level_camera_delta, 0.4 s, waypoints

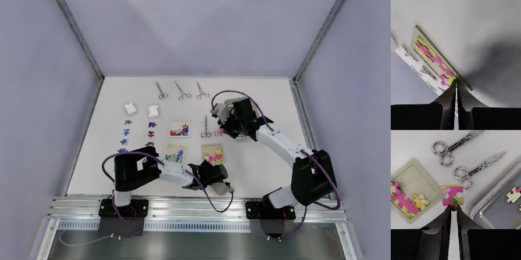R 132 826 494, -49 75 45, 53 -15 83, 6. L 55 928 380, 34 74 58, -58 65 -49, 0. Camera 942, 0 86 52, 100 0 0

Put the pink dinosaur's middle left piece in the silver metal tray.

R579494556497576517494 L497506496498501502500
